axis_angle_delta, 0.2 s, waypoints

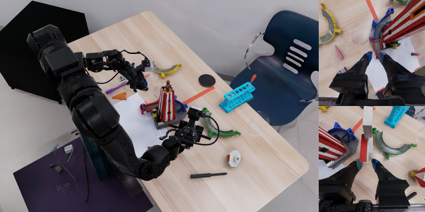R 364 -152 74, 58 41 -70, 57 -82 0, 23. L 301 94 118, 46 -34 -82, -46 -88 11, 16. Camera -98 -572 1094, 33 47 -82, 83 -56 1

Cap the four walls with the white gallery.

right position: 0.1 -0.2 0.1; rotation: 0.38 -0.28 -0.88 0.8; gripper: 0.0
left position: 0.0 0.0 -0.1; rotation: -0.35 0.11 0.93 0.1; gripper: 1.7
